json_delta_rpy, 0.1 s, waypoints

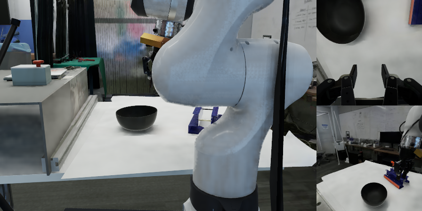R 487 140 192, 4 17 -98, -22 -96 -17, 47. Camera -444 99 358, 97 4 -25, 4 -100 0

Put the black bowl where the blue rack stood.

{"done": true}
